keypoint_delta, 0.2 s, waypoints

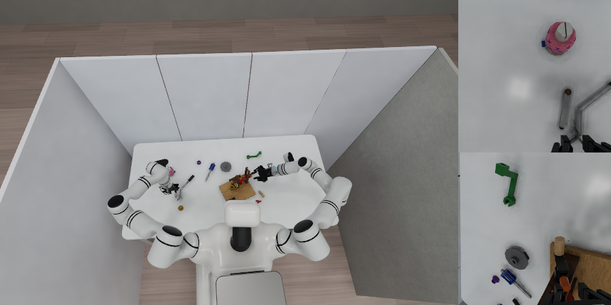R 156 1232 528, -64 75 15, 38 49 -79, 24. L -298 1263 445, 0 100 5, 96 -2 27, 21. Camera 1356, 1 88 48, 100 -1 0

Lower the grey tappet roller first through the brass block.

R517479496498497504501502497 L499501505494500504507500495
